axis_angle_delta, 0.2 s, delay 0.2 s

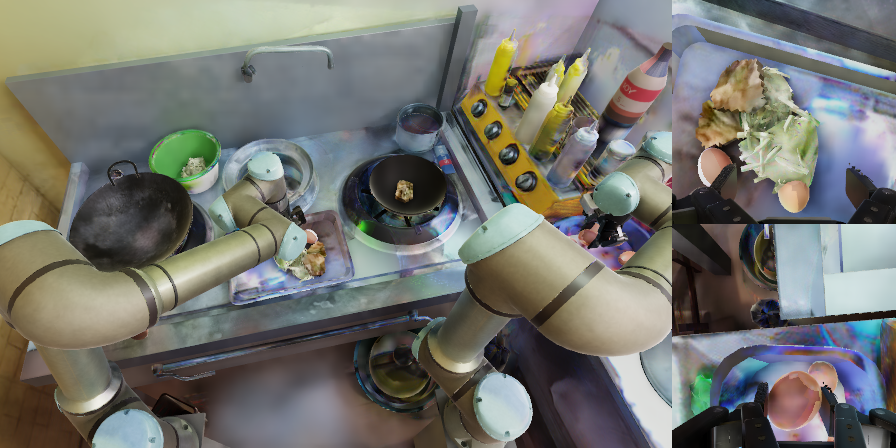R 368 -721 213, -1 -1 -100, 100 1 -1, 44. L 505 76 115, 0 0 -100, -39 92 1, 88. Camera -121 -46 1085, 56 -3 -83, -9 -100 -2

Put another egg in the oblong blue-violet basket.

right position: -2.1 -9.4 -5.2; rotation: 0.22 -0.79 -0.57 0.9; gripper: 4.3
left position: 0.0 0.0 0.0; gripper: 8.7
